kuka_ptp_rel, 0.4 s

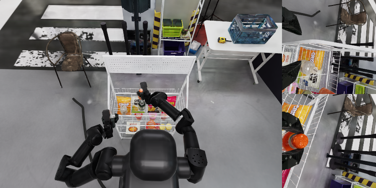R joints -61 -7 67 -61 -77 38 -34, 670 82 148, 69 28 -67, 38 -93 0, 34. L joints 28 52 15 -146 93 40 65, 399 312 208, 75 15 -64, 20 -98 0, 66. Camera -81 36 1362, 51 3 -86, 5 -100 -1

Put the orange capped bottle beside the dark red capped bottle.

R: PTP_REL {A1 2.26, A2 -8.09, A3 -2.45, A4 -10.06, A5 -3.65, A6 1.78, A7 -5.02}
R: GRIP(14.4)
L: GRIP(66.4)
